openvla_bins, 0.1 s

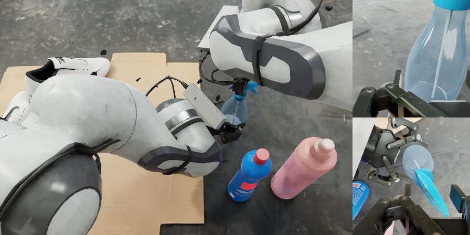R 174 -88 777, 4 47 88, 48 -78 39, 58. L 171 -12 907, 75 -27 60, 59 69 -43, 88. Camera 855, 0 -49 -87

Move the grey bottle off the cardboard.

128 126 125 129 128 128 167 121 131 123 128 128 128 255
